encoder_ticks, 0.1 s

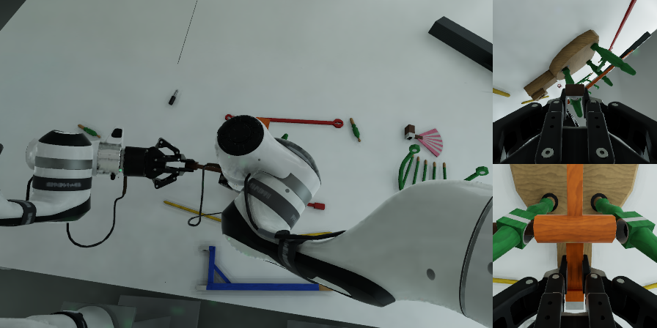R joints 37 11 12 -120 -15 135 65, 393 36 92, 13 -1 -99, -7 -100 1, 17. L joints 2 -2 -7 -151 -92 117 9, 439 201 104, 25 -89 -38, 79 -5 61, 22. Camera 140 8 756, 45 5 -89, 14 -99 1
2473,2171,2186,677,1882,3587,2784,17,2075,2029,1968,325,998,3379,2156,22

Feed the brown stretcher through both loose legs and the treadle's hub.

2473,2171,2186,677,1882,3587,2784,0,2063,2027,1957,324,980,3392,2159,0
